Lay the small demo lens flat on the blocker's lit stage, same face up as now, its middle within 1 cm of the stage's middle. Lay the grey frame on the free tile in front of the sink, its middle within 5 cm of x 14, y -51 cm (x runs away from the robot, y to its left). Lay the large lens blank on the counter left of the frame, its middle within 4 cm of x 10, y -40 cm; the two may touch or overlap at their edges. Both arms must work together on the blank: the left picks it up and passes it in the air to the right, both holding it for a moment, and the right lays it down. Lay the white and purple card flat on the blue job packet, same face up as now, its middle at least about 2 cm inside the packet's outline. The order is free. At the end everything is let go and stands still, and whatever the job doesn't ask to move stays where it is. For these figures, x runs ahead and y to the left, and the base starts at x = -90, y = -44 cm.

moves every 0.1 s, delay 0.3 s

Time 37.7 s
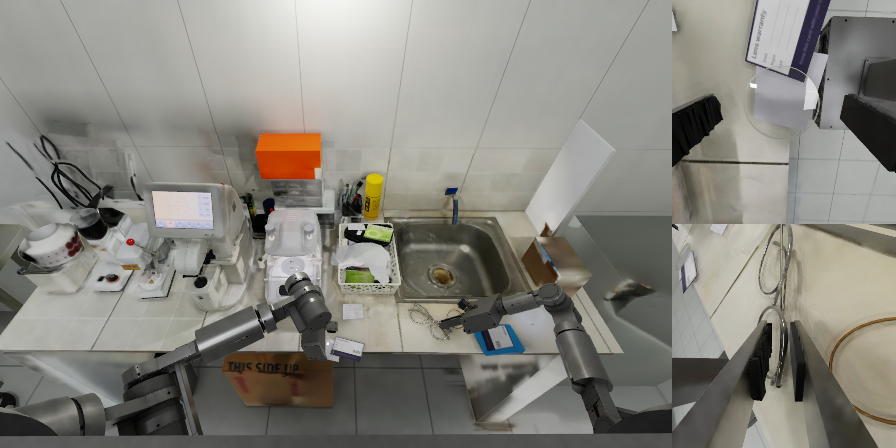C546 R583729366429570509558550564013e630669280 L494726350516599501503500400089e419652299 E500545

hold
hold
hold
hold
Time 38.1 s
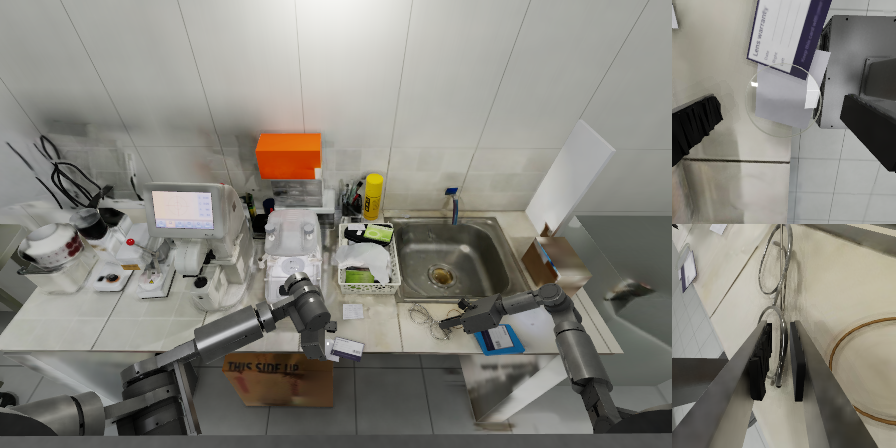C546 R583729366429570509558550564013e630669280 L493726350516599501503500400089e418652300 E500545

R500501500500500500516 L500505500
R500501500500500500516 L501508500
R500500500500500500506 L501511499499500501495
L502514498499500501495
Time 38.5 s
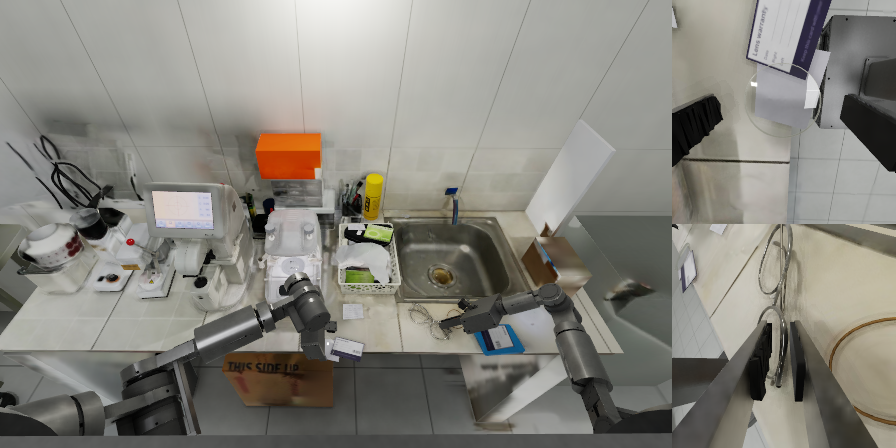C546 R583729366429570509558550564019e630669280 L493726350516599501503500400089e418651300 E500545

R500498500 L501511499
R501495501 L500508499e496499506
R503486502 L500506499e494499507
R504478503 L498505501
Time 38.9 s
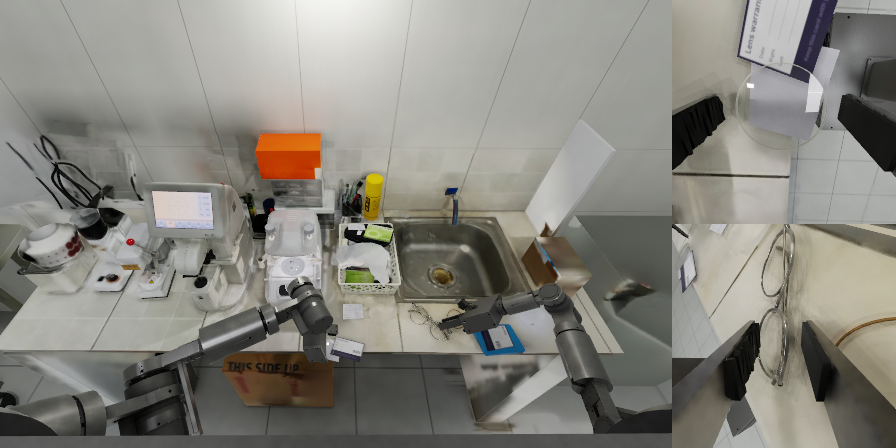C546 R583729366429570509558550564030e630669280 L494731350515599500504499400086e419651300 E500545

R504477495 L499503500
R503478487 L500502500
R502485486
R502489487
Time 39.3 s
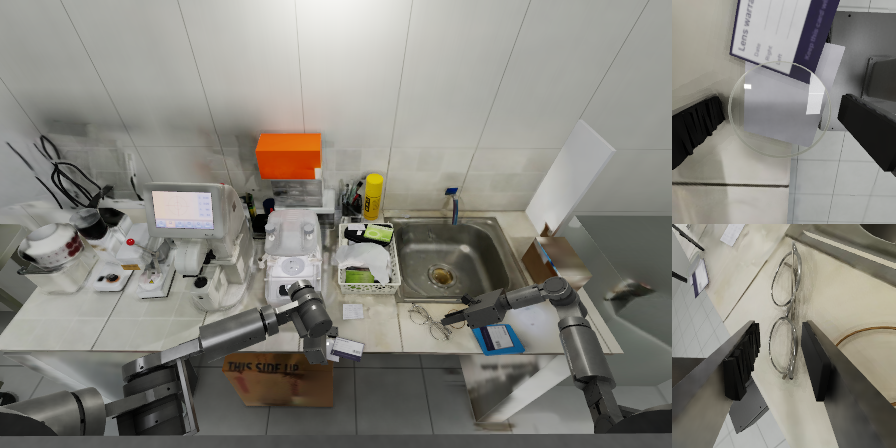C546 R584722366429570509558550564030e631669280 L494733350515599500504499400086e418650301 E500545

R501494493 L500500500
Le496500505
L499499499e496499505
hold
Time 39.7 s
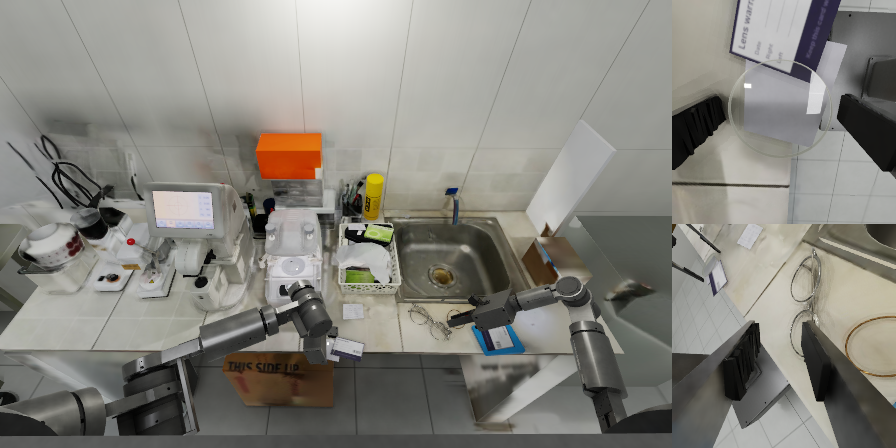C546 R585715361429570509558550564030e632669275 L494734350515599500504499400084e418650302 E500545

hold
hold
L500501500500500500495
L500501500500500500495
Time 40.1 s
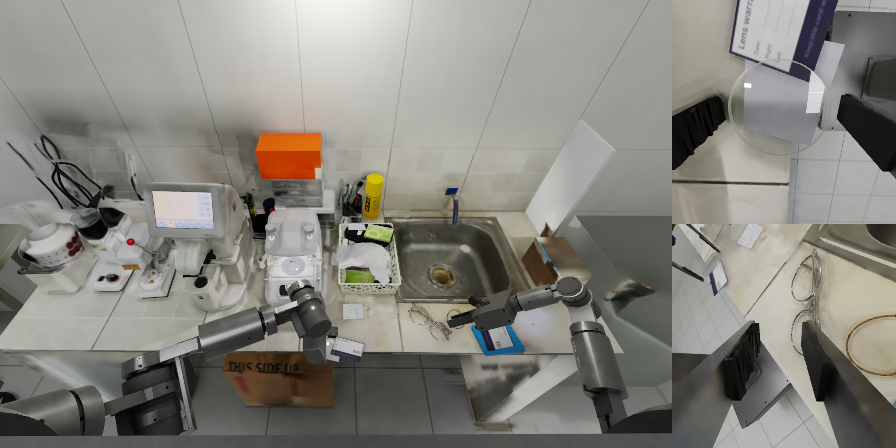C546 R585715361429570509558550564030e632669275 L494733350515599500503500400084e417650302 E500545

L500500500500500500495
L500500500500500500495
L500501500500500500495
L500501500500500500495
L500500500500500500495
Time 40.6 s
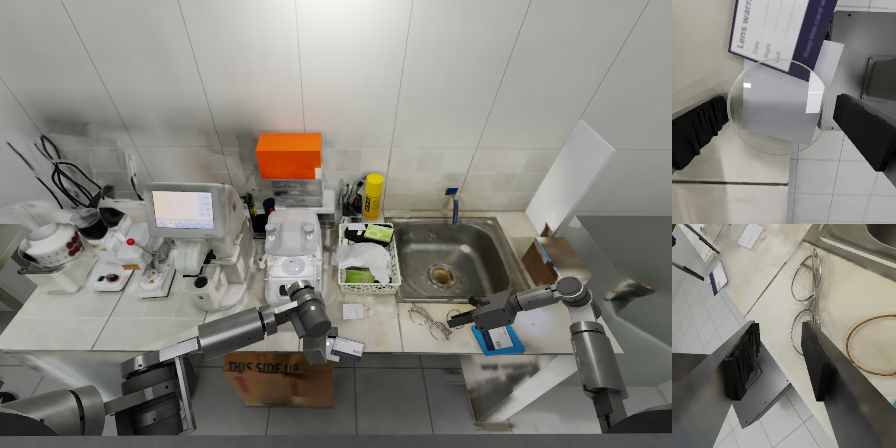C546 R585715361429570509558550564030e632669275 L494733350515599500503499400078e417650303 E500545

L500500500500500500495
L500500500500500500495
L500500500500500500495
L500501500500500500495
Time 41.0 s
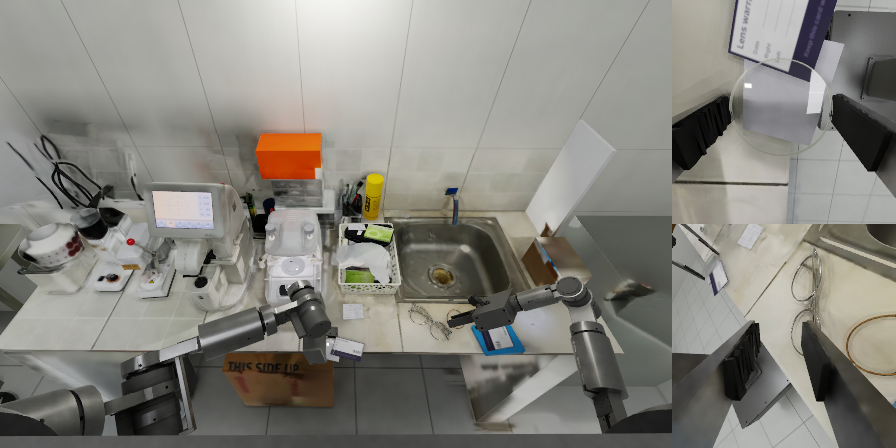C546 R585715361429570509558550564030e632669275 L494733350515599500503499400072e417650303 E500545

L500501500500500500508
hold
hold
hold
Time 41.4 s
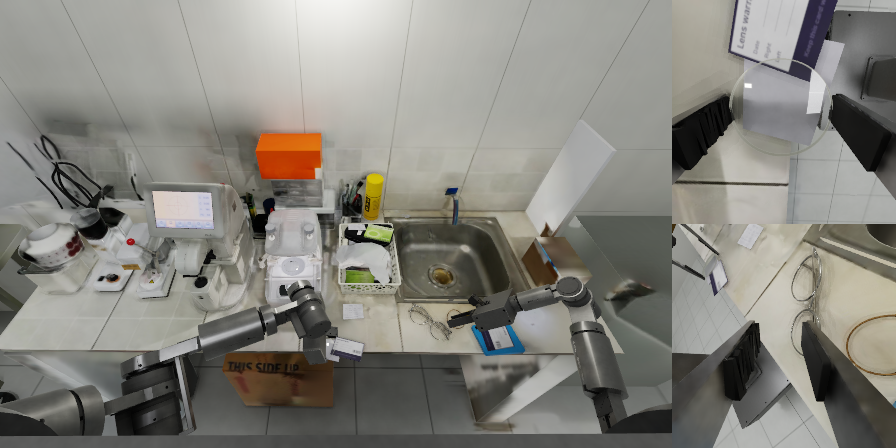C546 R585715361429570509558550564030e632669275 L494733350515599500503499400072e417650303 E500545

R496500498502501499500 L500499500
R492500496504502499500 L500497500
R482499490509505498510 L501494501
R473497486513508496510 L501491501500499500500
R463498477515510495513 L502488503500495500500
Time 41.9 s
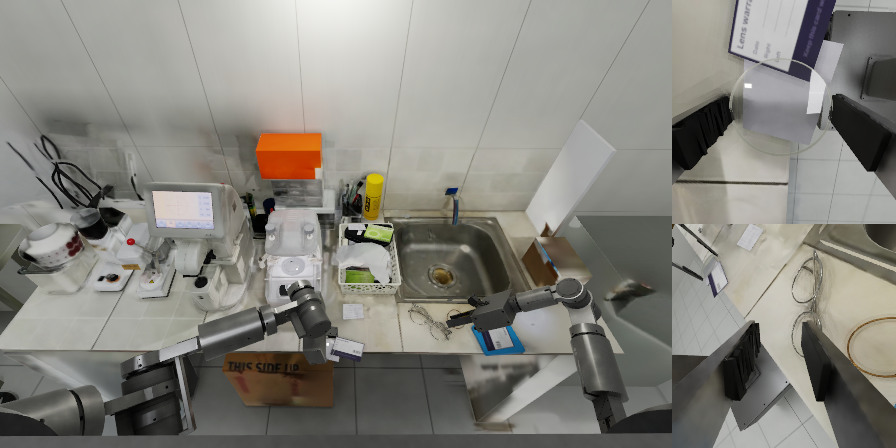C546 R584714361430571511559548565030e630670271 L494733350515599500503499400072e417650303 E500545

R456497474519511494512 L503487505500492500500
R454496473520511494514 L506488508500488499500e501495507
R453495473520511495511 L508489510500485499500e503494508
R452498476518509498511 L507489511501484500500
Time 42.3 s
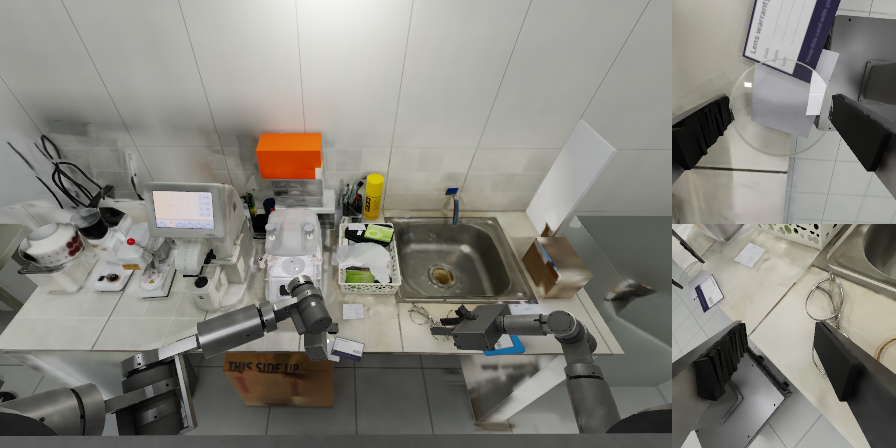C546 R572713355439570538571528564050e619669247 L494729351515599501509499400072e417650303 E500545

R453501479515506500509 L508489511501483500500
R453503486514502504508 L509489511500483500500
R454505491513499507506e543515510 L509489511500483500500
R456507495513498507507 L507491509500485500500
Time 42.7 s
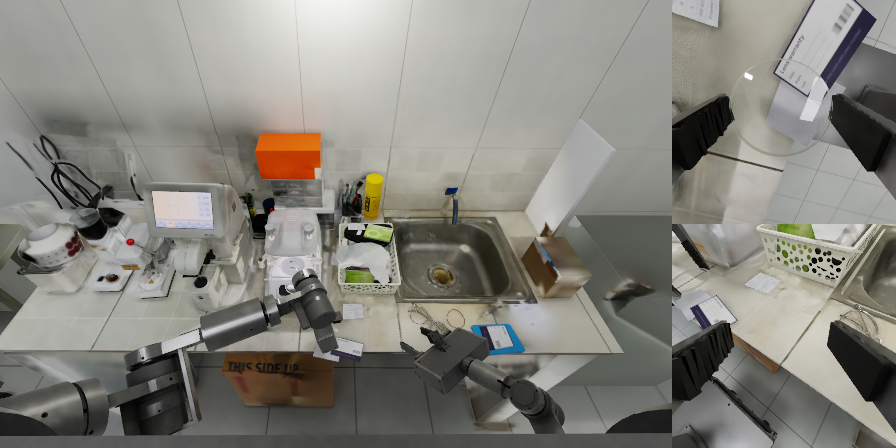C546 R552710347451556567582504557070e607661219 L497724355515599505532500405072e420647305 E500545

R457508497513497507505 L506492507500488500500e505491508
R457508498512496506506 L505494505500492500500e501493509
R459506502512496507505 L502497505500496500500
R464506507510497506500 L501499502
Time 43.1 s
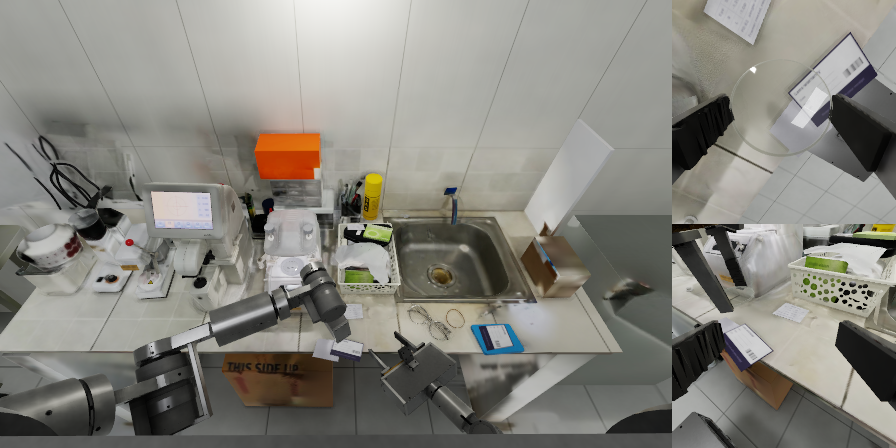C546 R532711344447535578583501556082e621666224 L501720359513599508555500416072e424644306 E500545

R467505511507498504500
R474504514504499502500
R482502515
R489501511 Le494498507
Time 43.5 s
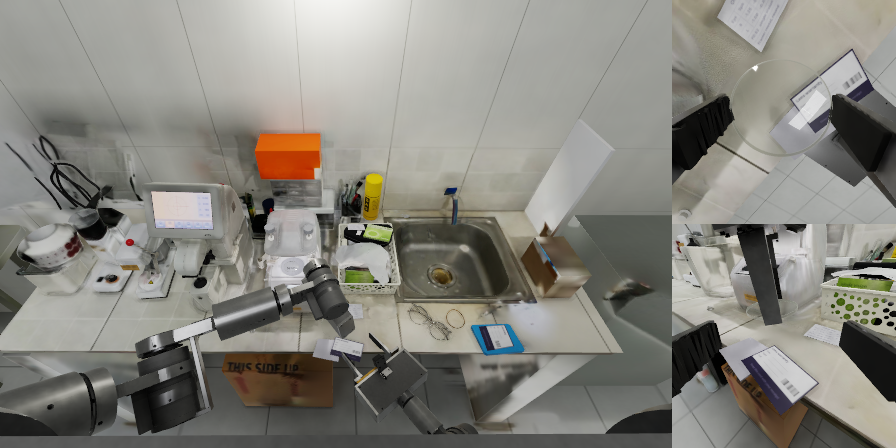C546 R515714345442517579581501559087e627672249 L501718361513599509559500420072e425642309 E500545

R494501507 Le493498509
R497500504 L498500502
hold
hold
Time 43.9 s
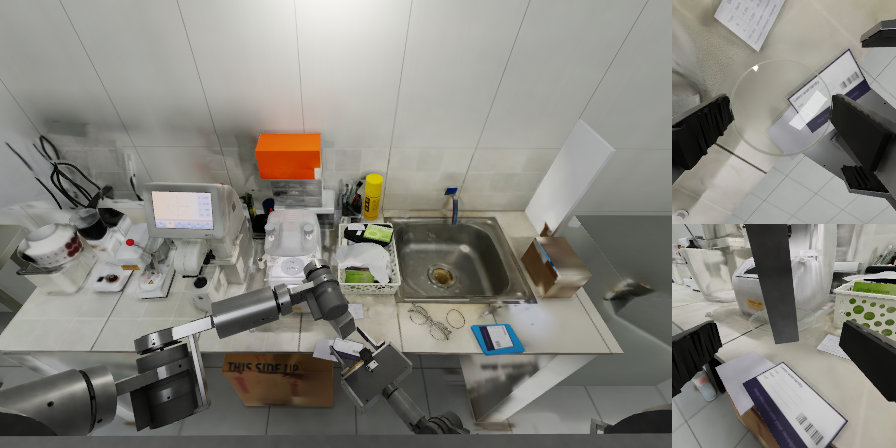C546 R508715350441514580580500560087e620673257 L502718360513599509560499420072e424641310 E500545

hold
hold
hold
hold
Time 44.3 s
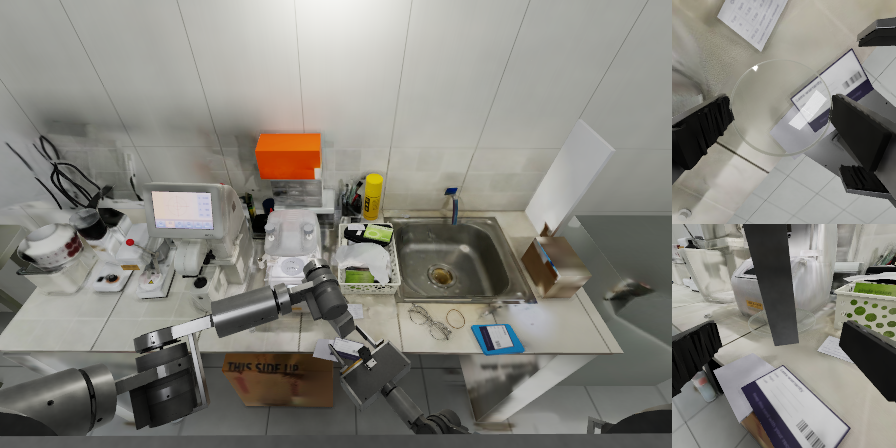C546 R507715351441514580580500560087e619673257 L501718361513599509559500420072e424641310 E500545

hold
R498501504
R495501508500499500500
R490502514
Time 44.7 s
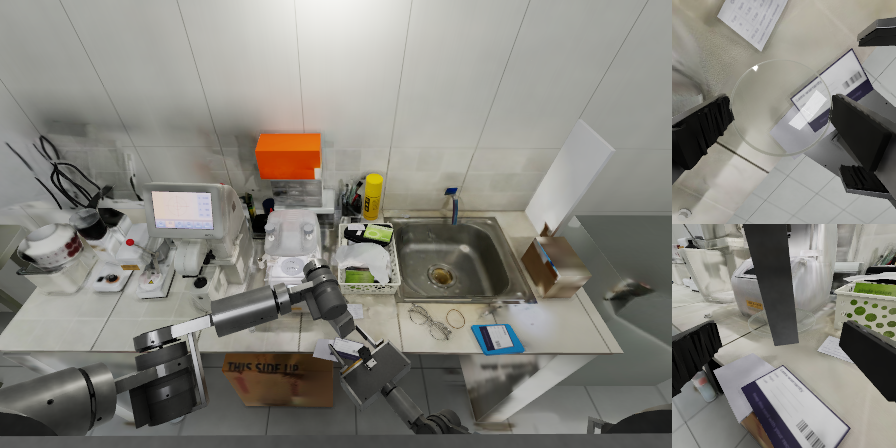C546 R507715351441514580580500560087e619673258 L501718361513599509559500420072e424641311 E500545

R487503519
R487501518
R488501516
R492501511
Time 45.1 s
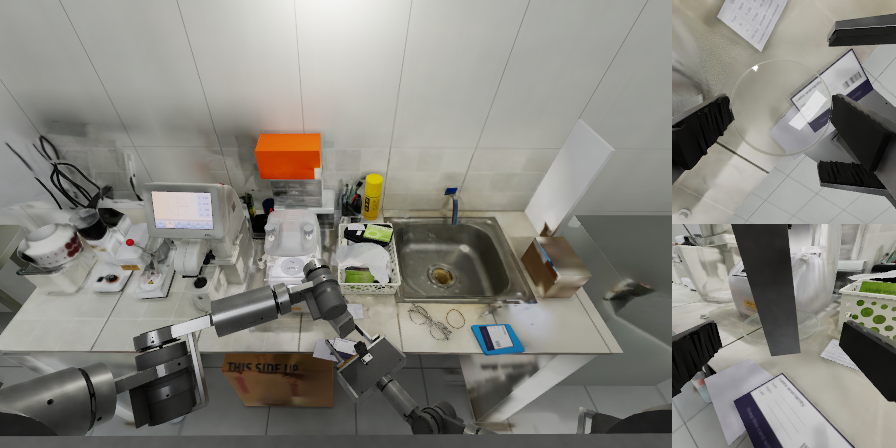C546 R504717355440514579580500560087e616673262 L501718361513599509559500420072e424641311 E500545

R495500506
R498500503
hold
hold
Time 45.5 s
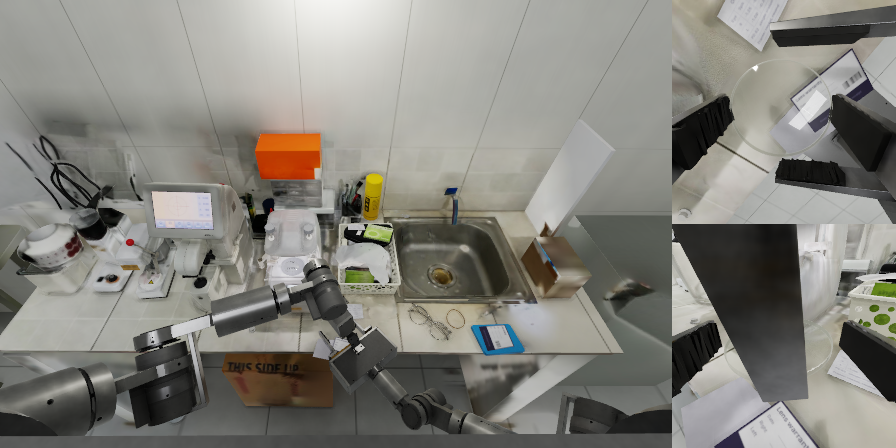C546 R500717361440514579580500560087e611672268 L501718361513599509559500420072e424641311 E500545

hold
R500501500501500500495
R500501500501500500495
R499500500500500500493
R500500500500500500493
R500500500500500500493
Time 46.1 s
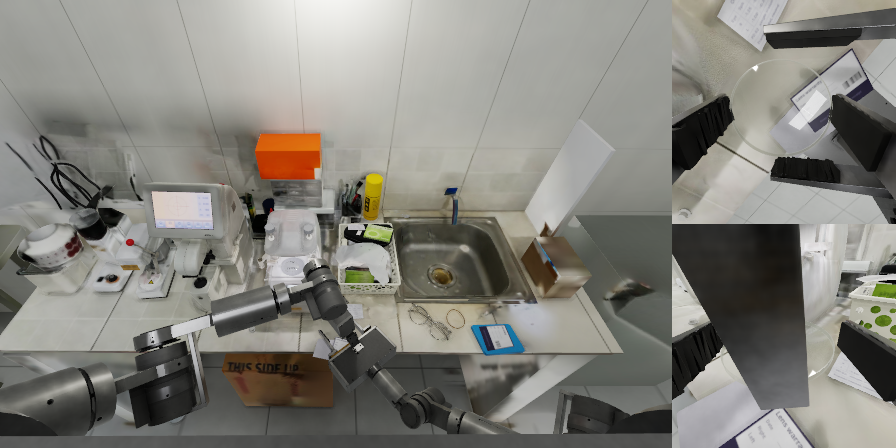C546 R500717362440514579580499560084e611672268 L501718361513599509559500420072e424641311 E500545

R500501500500500500493
R500501500500500500493
R500500500500500500493
R500500500500500500493
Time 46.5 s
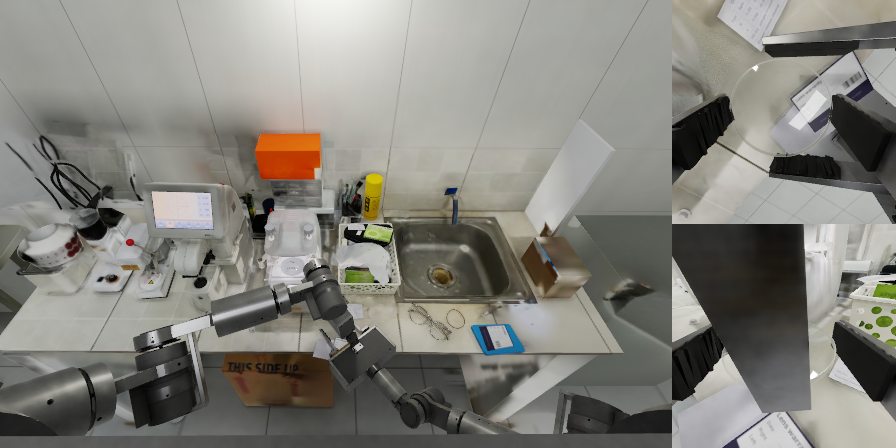C546 R500717362440514579580500560074e611672268 L501718361513599509560500420072e424641311 E500545

R500500500500500500495
R500500500500500500495
R500500500500500500506
hold
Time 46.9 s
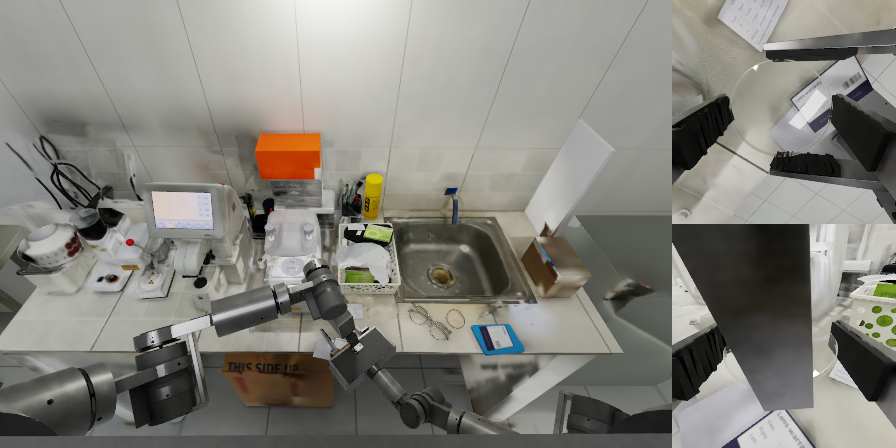C546 R500717362440514579580500560071e611672268 L502718361513599509560500420072e424641311 E500545

hold
hold
L500500500500500500514
L500500500500500500512
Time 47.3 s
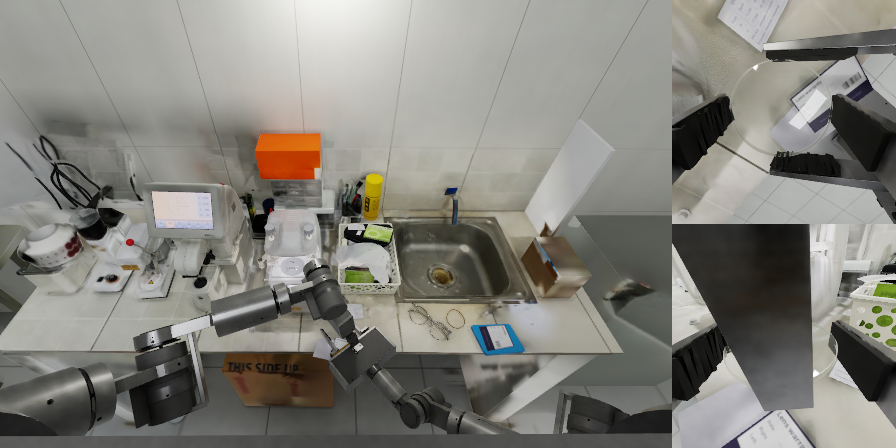C546 R500717362440514579580500560071e611672268 L502718361513599509560500420072e424641311 E500545

hold
hold
hold
hold
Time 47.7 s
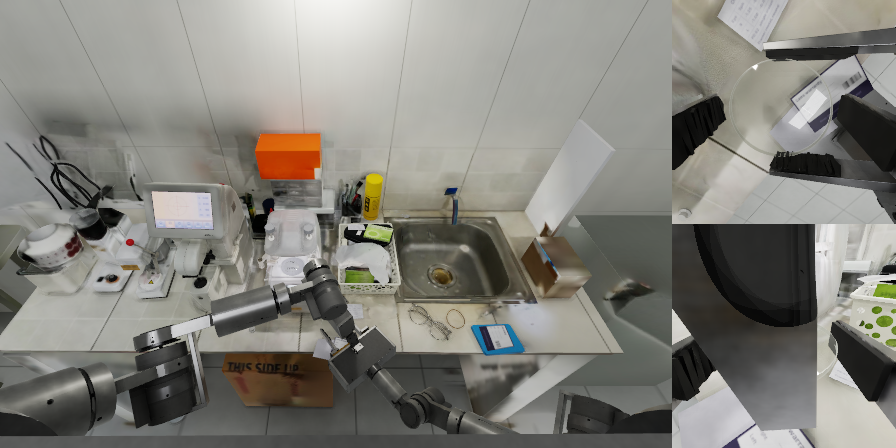C546 R500717362440514579580500560071e611672268 L501718361513599509560500420084e424641311 E500545

L500496500
L500492500
L500483500
L500476500
R502501500 L495474500
R504501500 L489474499
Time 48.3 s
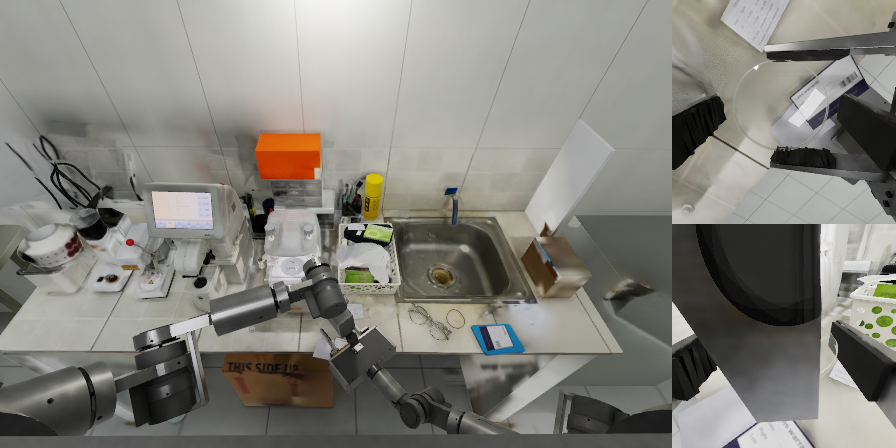C546 R500717362440514579580500560071e611672268 L501715360513599509559500420084e423641311 E500545

R512502500 L475481498e472509510
R519503500 L464487496e462515507
R525504499 L454497498
R530505499 L450504498
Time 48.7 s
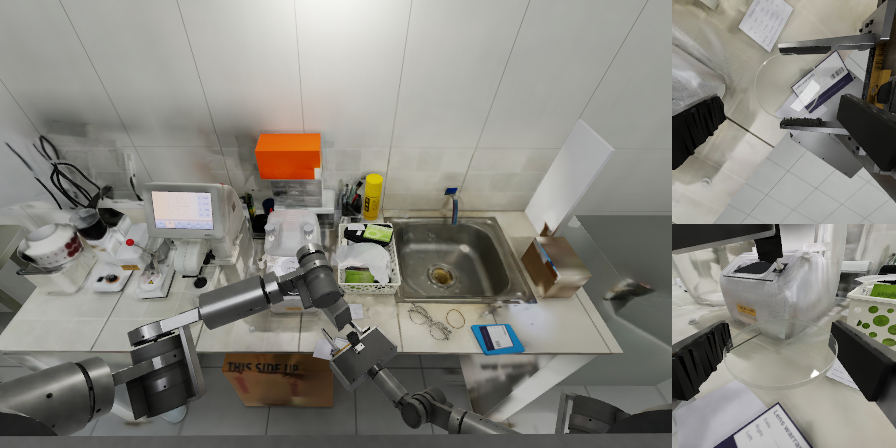C546 R501717362440514579580500560071e613672268 L497704360513599509559499420084e418642314 E500545

R531506500 L448508498
R531505500 L448509499
R531506500499502500500 L451509499
R531507500499504500500 L455509498
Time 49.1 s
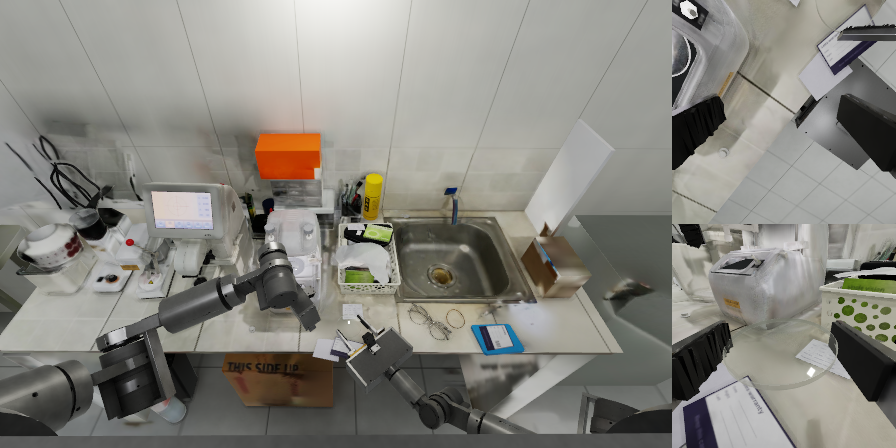C546 R513719362440514579580500560071e622673267 L477703358513599509559500420084e400649314 E500545

R531508500499508499500 L468506499
R531509500498510499500 L480504500e486506492
R530509499497510499500 L491502500e495505494
R531509499497511499500 L498501499
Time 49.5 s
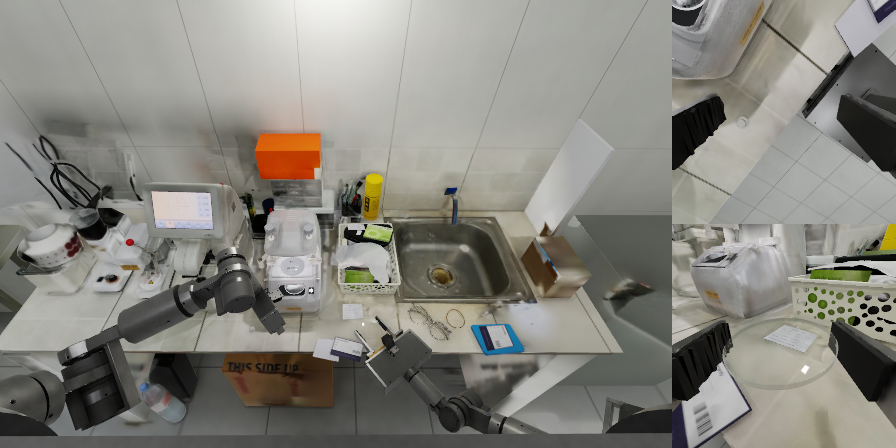C546 R526721362444514582583500556071e631673264 L457706358513599509560500420084e383655311 E500545

R528510499497510499500
R524511499497509499500
R516511499499506500500e491499489
R508512499499503500500
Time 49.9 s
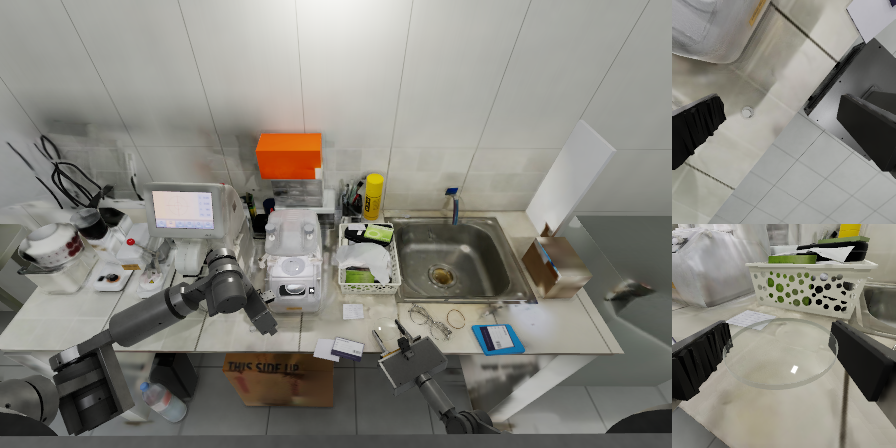C546 R540725362459519589591500542071e630673254 L454707358513599509560500420084e380656309 E500545

R504510500
R501508500
R499505500
R499502500
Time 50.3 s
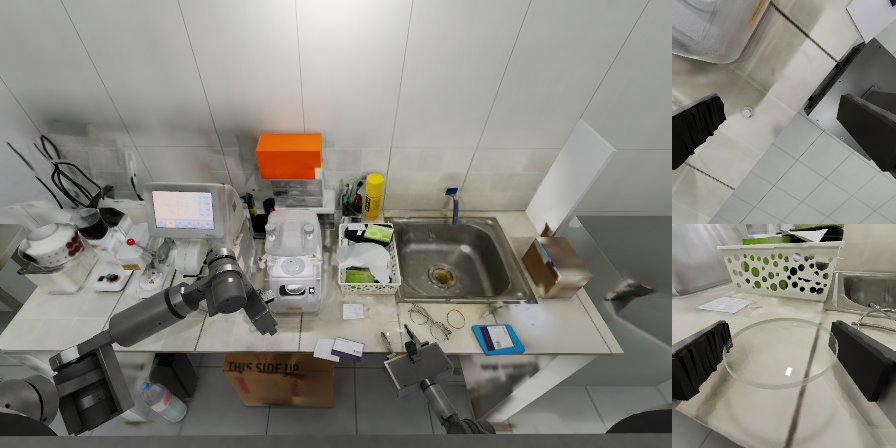C546 R546729362466521592594500535071e628672250 L454707358513599509560500420084e380656309 E500545

hold
hold
hold
hold
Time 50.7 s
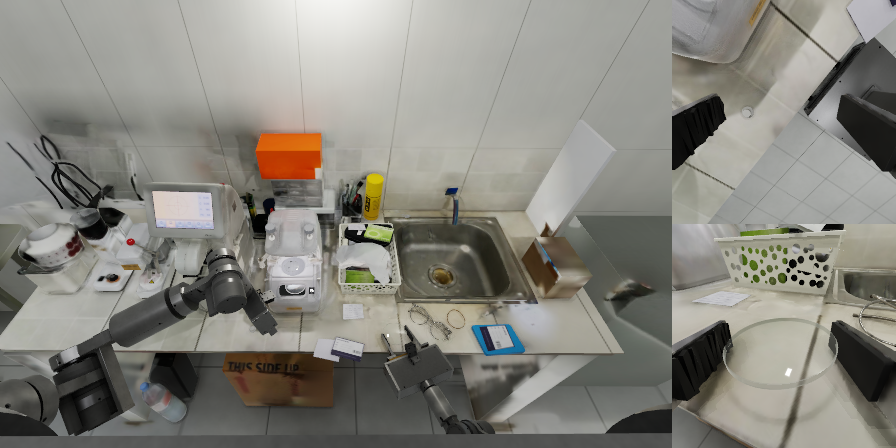C546 R546731362466521592594500535071e627672251 L454707358513599509560500420084e380656309 E500545

R500501500500500500514
R500501500500500500514
hold
hold
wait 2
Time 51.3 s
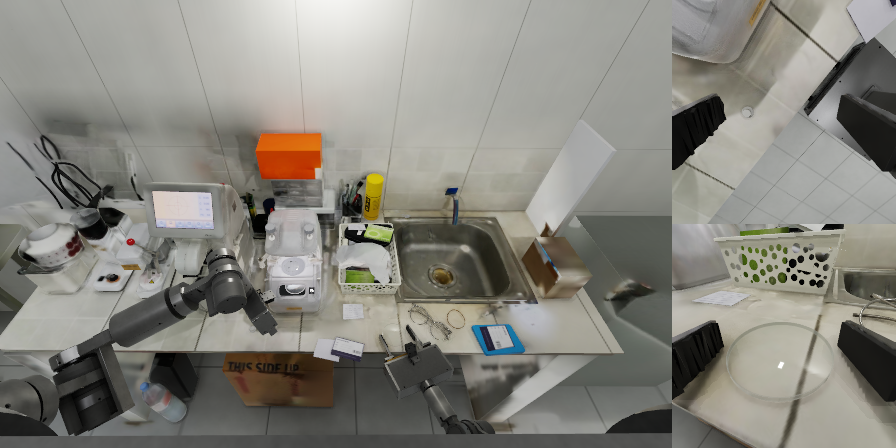C546 R546731362466521592594500535085e627672251 L454707358513599509560500420084e380656309 E500545

R500496500
R500493500
R499489499499499498500
R497484499497498496500
R493485497492494492500
R489488495488490488500
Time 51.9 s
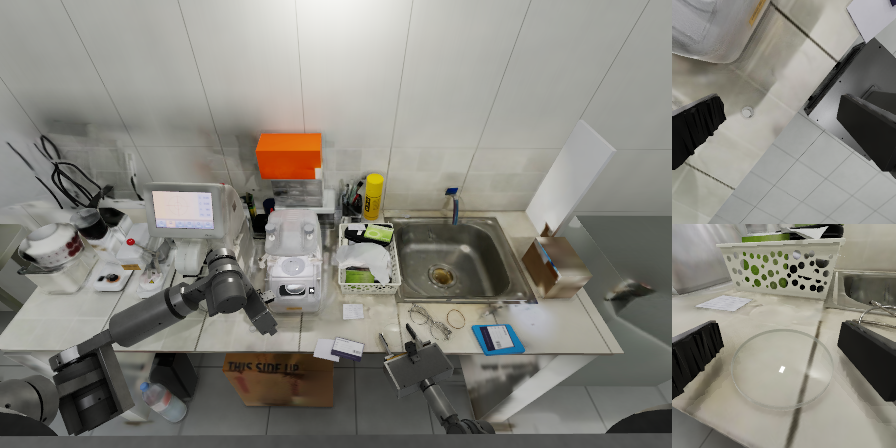C546 R546729362466521591594500535085e627672248 L454707358513599509560500420084e380656309 E500545

R488489494487488486493
R487490494485488485493
R487491494485489485494
R486493492483489484500
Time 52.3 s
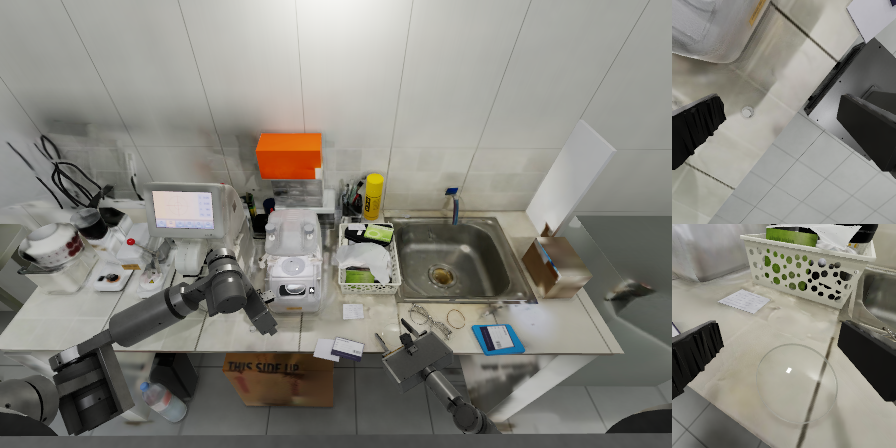C546 R541723360459540582587490549083e616668237 L454707358513599509560500420084e380656309 E500545

R484491495485489485500e457484525
R482493496486488485500e480497531
R481498496486486483500
R477500496486487484500
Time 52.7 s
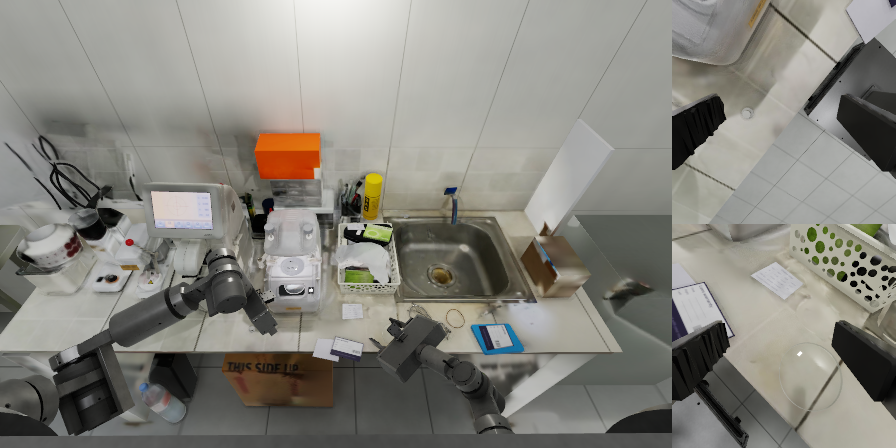C546 R534720357458568560571484568076e573652232 L453707358513599509560500420084e380656309 E500545

R475501496486487485500e492502547
R475502496486486485500e500505553
R479505497487486483500
R477504497487487484500
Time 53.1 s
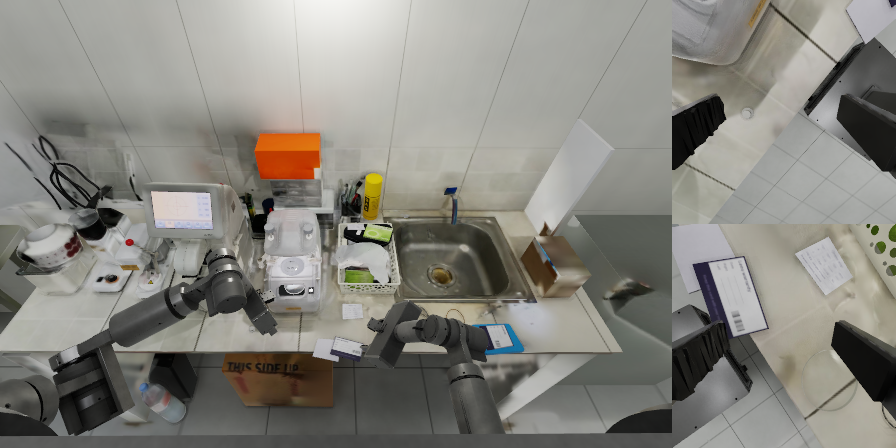C546 R525720353468589533551487585076e563649248 L453707358513599509560500420084e380656309 E500545

R481505498489490488500e499493551
R487508499493493492500e507498544
R497508503497496495500
R499507502
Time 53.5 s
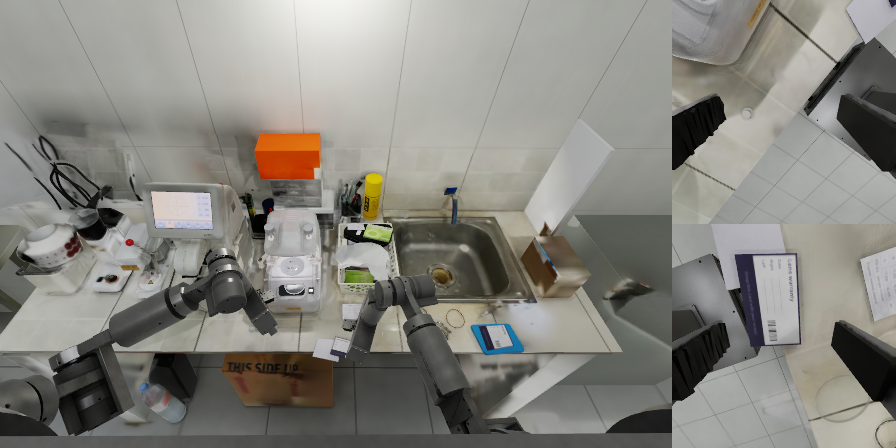C546 R515723349487599507531497595075e560647270 L453707358513599509560500420084e380656309 E500545

R500504501
Re505504503
Re505504503
hold
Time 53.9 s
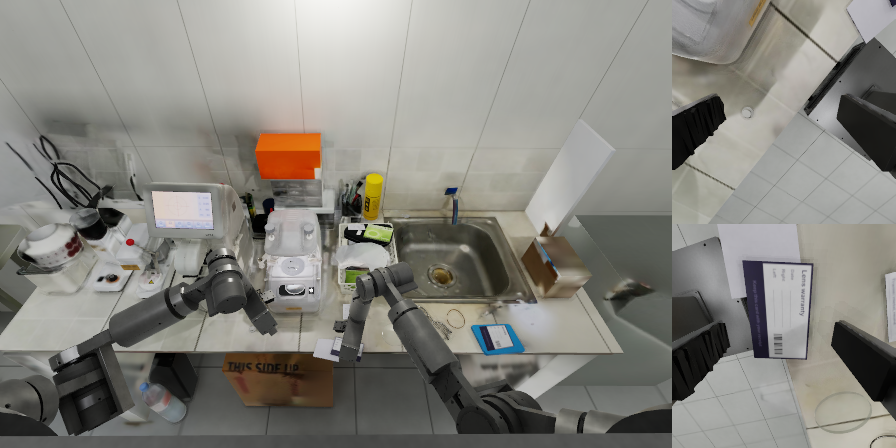C546 R513726349493600502525500597075e562647280 L453707358513599509560500420084e380656309 E500545

hold
hold
hold
hold
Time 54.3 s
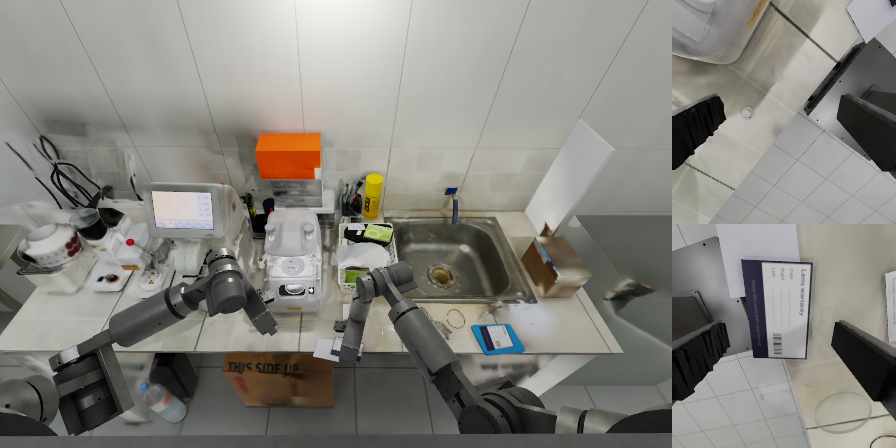C546 R513726349493600502526500597075e563647281 L453707358513599509560500420084e380656309 E500545

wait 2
R500504500
R500508500
R501511499500499500500
R501513499e511507508
R501511500e512507510
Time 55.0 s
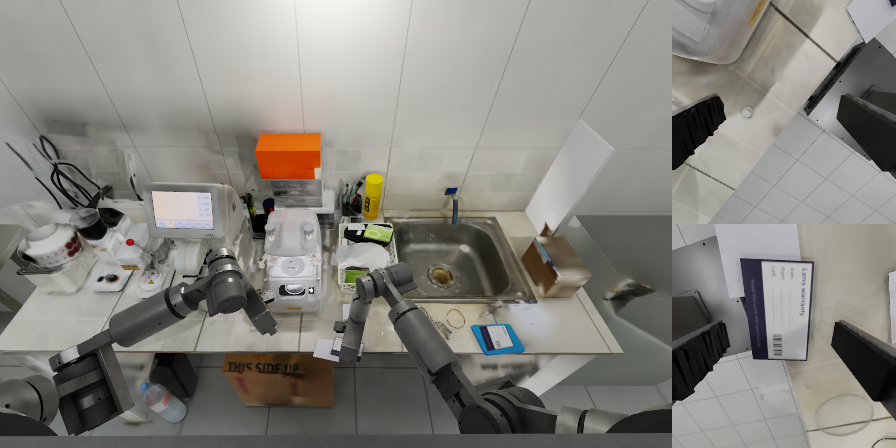C546 R513728349493600502525500597075e564648282 L453707358513599509560500420084e380656309 E500545

R502508502
R500505500
R500504500
R500503500e507503506
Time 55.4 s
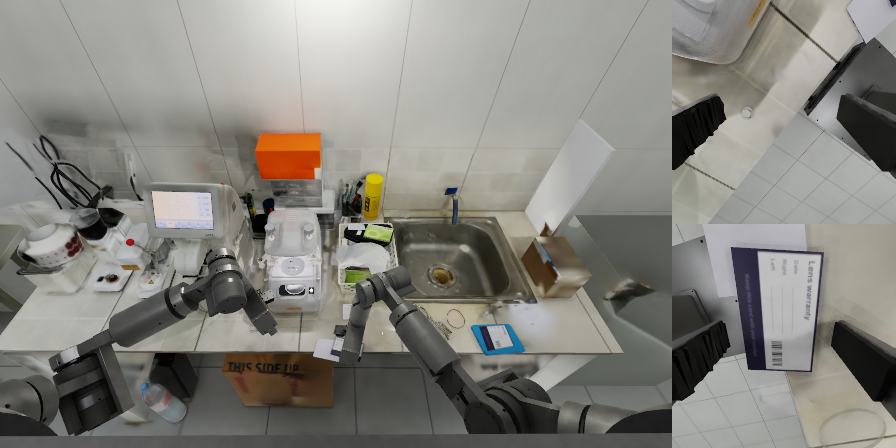C546 R513732349493600502525500597075e567650284 L453707358513599509560500420084e380656309 E500545

Re508504507
R502501501
hold
hold
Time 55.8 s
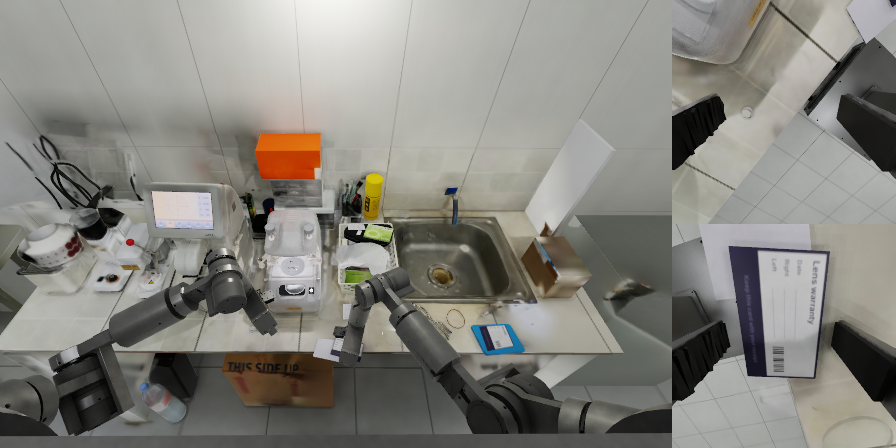C546 R513734349493600502525500597075e569650285 L453707358513599509560500420084e380656309 E500545

hold
R500501500500499500495
R500501500500499500495
R500500500500500500495
R500500500500500500495
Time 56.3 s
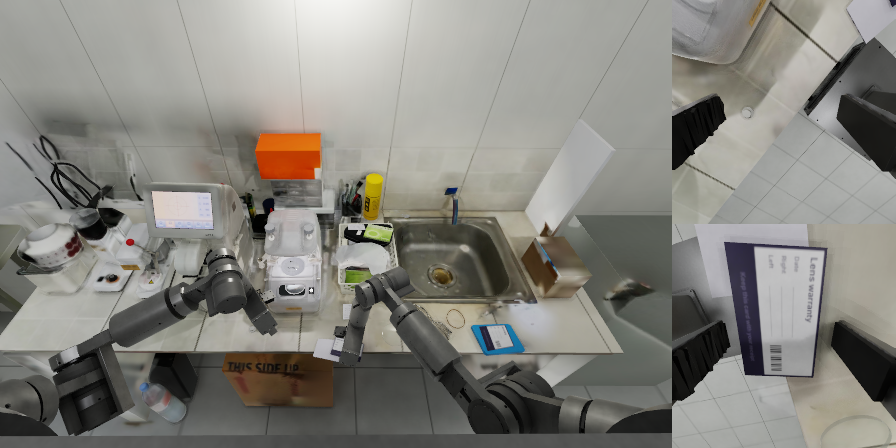C546 R513734349493600502524500597074e569651285 L453707358513599509560500420084e380656309 E500545

R500500500500500500495
R500500500500500500495
R500500500500500500495
R500500500500500500495
